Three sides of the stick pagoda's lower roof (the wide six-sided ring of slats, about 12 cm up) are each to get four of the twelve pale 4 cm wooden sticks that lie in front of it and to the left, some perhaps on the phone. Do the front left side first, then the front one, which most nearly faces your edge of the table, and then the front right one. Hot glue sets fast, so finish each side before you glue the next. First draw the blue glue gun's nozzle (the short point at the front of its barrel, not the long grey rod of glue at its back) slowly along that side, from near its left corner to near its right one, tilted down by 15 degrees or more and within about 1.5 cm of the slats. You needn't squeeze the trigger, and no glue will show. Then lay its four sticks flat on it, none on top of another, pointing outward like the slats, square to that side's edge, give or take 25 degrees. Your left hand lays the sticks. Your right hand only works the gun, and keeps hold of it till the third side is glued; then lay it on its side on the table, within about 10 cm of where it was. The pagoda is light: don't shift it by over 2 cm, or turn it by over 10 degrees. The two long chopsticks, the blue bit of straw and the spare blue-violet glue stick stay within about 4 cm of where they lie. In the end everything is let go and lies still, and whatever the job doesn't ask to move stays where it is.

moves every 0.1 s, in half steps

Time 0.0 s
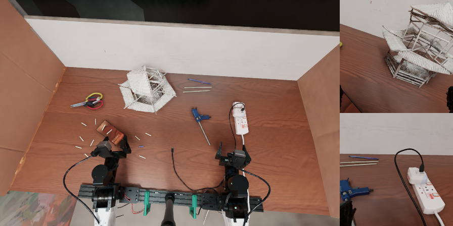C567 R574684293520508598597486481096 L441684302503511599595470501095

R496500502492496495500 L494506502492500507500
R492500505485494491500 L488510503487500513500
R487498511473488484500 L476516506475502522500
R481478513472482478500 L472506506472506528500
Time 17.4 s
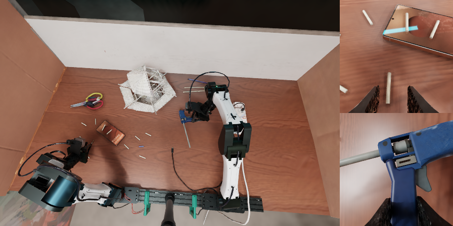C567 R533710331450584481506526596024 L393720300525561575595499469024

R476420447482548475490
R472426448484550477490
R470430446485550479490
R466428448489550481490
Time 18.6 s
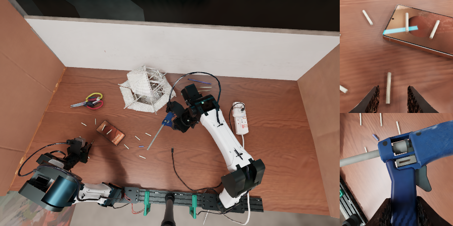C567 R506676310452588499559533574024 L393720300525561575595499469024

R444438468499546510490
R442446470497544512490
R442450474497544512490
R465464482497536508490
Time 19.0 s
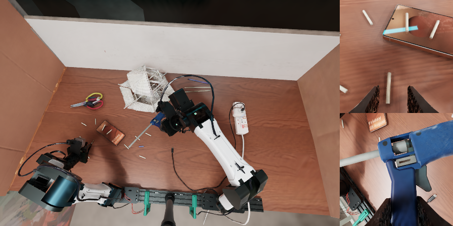C567 R493668305446584507567538563024 L393720300525561575595499469024

R465468488497536510490
R455464493499536514490
R463468492501532512490
R459466491499532514490
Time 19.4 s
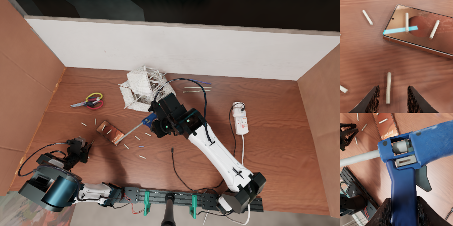C567 R483665304441580512571545554024 L393720300525561575595499469024

R452464497499534516490
R456466499499530514490
R452468501499532516490
R443466512501534520490
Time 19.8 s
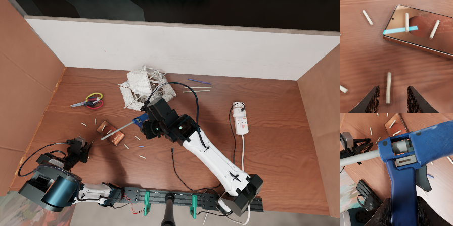C567 R473661303435574518572552547024 L393720300525561575595499469024

R447472514501532518490
R445482516499532516490
R436486526501534518490
R440490530501534516490
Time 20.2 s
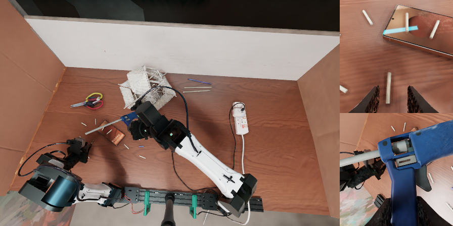C567 R460658302429566524569560540024 L393720300525561575595499469024

R438488532501534516490
R435480541505536520490
R441474540507534522490
R443480544509536521490
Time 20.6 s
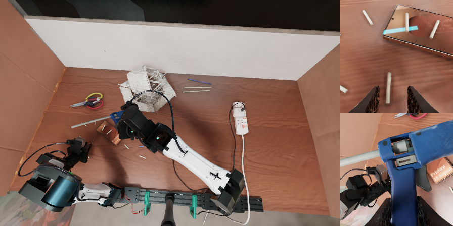C567 R448657305426559532567567533024 L393720300525561575595499469024

R439480550510540523490
R445480552512538523490
R446482554510540525490
R446480562512542527490
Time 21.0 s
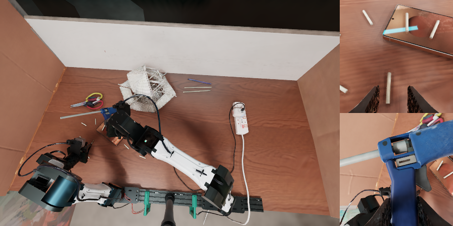C567 R436657310424547544562574528024 L393720300525561575595499469024

R458478557512538525490
R460480561510538527490
R457476567510542533490
R455472575511544541490
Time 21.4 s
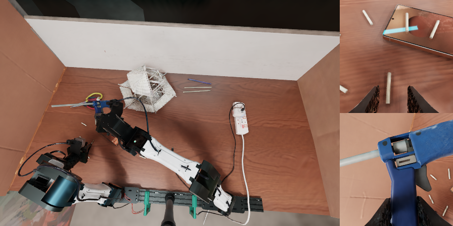C567 R427656316424535555555580525024 L393720300525561575595499469024

R463478573509544543490
R475482574507542544490
R483480575505540546490
R493476573503536550490
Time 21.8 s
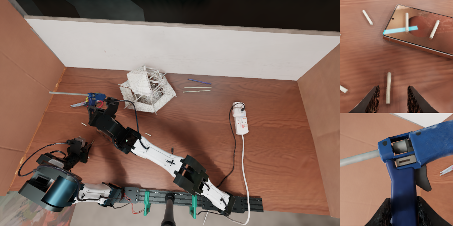C567 R417656327428512568536591522024 L393720300525561575595499469024

R499474570504534552490
R509478570502532552490
R515484569502530552490
R525490568501526550490
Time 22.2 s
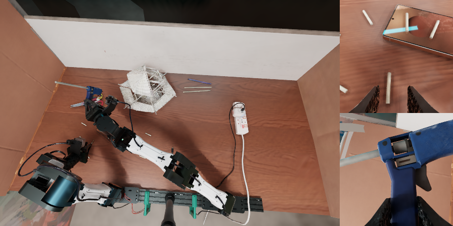C567 R413654333434491574513596523024 L393720300525561575595499469024

R533496570501524550490
R543502575501524548490
R552510581499524546490
R554526579498524536490
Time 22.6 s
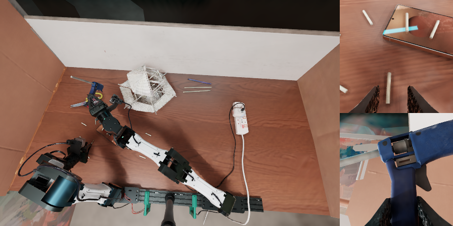C567 R414655340441476577494597525024 L393720300525561575595499469024

R553532571498524526490
R546522555497520518490
R537516544499518510490
R533508536498518504490
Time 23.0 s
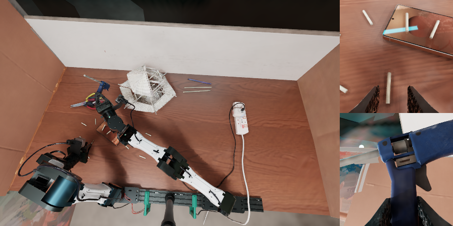C567 R418664348449474582489596524024 L393720300525561575595499469024

R530506534500518502490
R530510534498516498490
R530514534500516496490
R530514534499516492490
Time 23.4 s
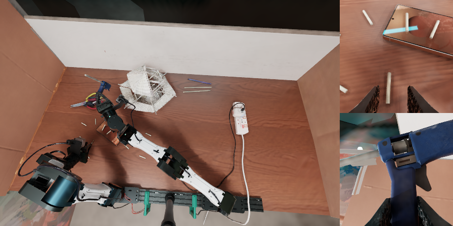C567 R418665349450475583491597523024 L393720300525561575595499469024

R528518532499516490490
R526518530499516490490
R526520528499516490490
R526516528499516492490
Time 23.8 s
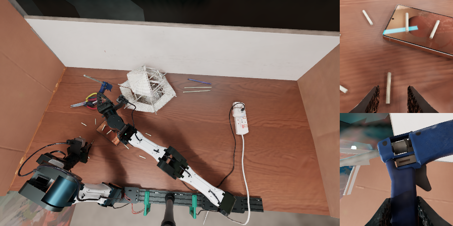C567 R418668350449479584497597522024 L393720300525561575595499469024

R526508526500516496490
R528502524502514500490
R528496524502514502490
R528494524502514502490
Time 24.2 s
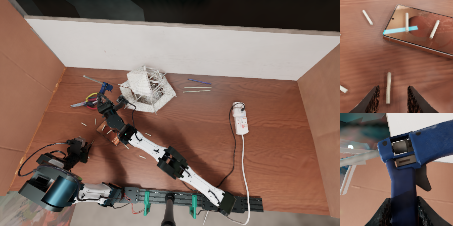C567 R418670350450481584499598522024 L393720300525561575595499469024

R528494522502514502490
R525494520502512502490
R517494515502508502490
R509498507
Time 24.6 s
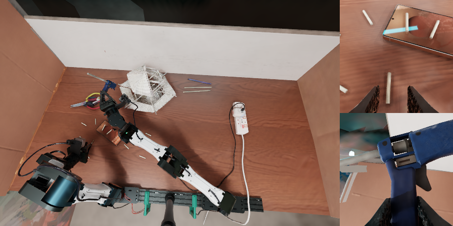C567 R421669354455480587500597523024 L393720300525561575595499469024

hold
R498498496
R496500496
R496502496
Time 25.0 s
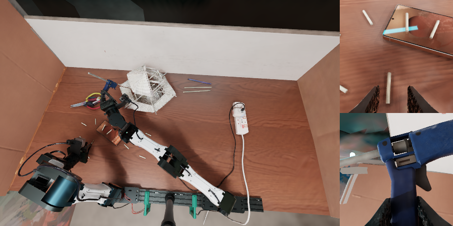C567 R422669354456479587499597523024 L393720300525561575595499469024

R496502496
R496502496
R496502496
R496502496
R498500496
R498500496
R496502498
R498504498
hold
R498514504497498490490
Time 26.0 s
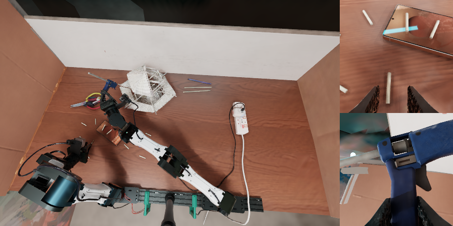C567 R422669354456479587499597523024 L393720300525561575595499469024

R497526510497498482490
R495536514496498474490
R499532518496498472490
R505528520498498476490
